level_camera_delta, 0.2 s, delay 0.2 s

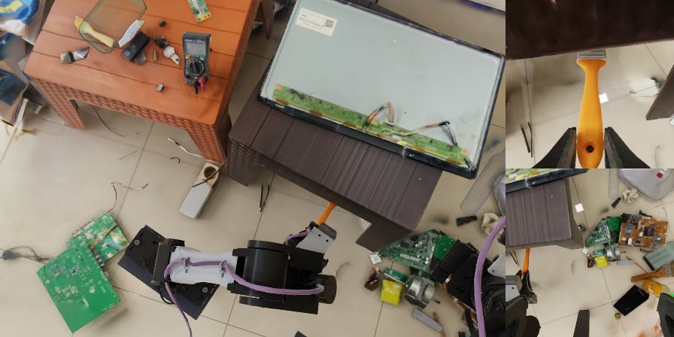R 348 745 29, 25 89 37, 82 1 -57, 90. L 147 1116 134, 44 56 70, 82 7 -57, 19. Camera 1021, 0 97 25, 100 0 0

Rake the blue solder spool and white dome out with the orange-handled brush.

L492459500492500500496
